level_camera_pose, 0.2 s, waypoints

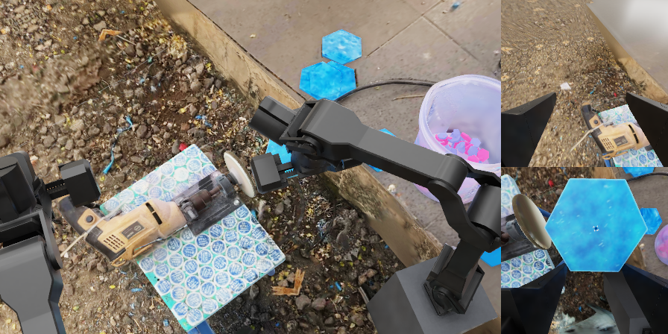R 94 1031 432, -2 98 17, 96 -3 29, 65. L -329 873 352, -27 64 72, 93 0 36, 86. Camera 1151, 0 92 39, 100 0 0
R523758358498598517596497529065 L418718338473564572593500536086

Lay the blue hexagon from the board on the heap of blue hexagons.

R520774393496599514591498542024
